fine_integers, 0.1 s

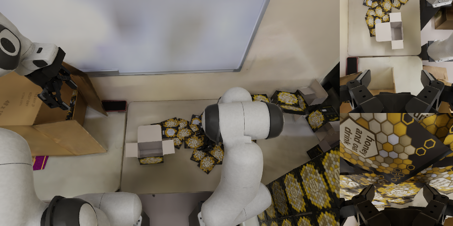R 392 -179 22, 9 67 -73, -100 5 -9, 82. L 325 332 561, -1 -30 -96, -100 2 1, 85. Camera -102 11 1097, 55 -3 -84, -4 -100 1
39151,-17899,2164,-17463,17669,5905,8200,32544,33162,56075,20346,-20762,3019,8499

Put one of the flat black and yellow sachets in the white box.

39242,-17980,1907,-17509,17666,5793,5700,32536,33158,56080,20338,-20775,3005,8500
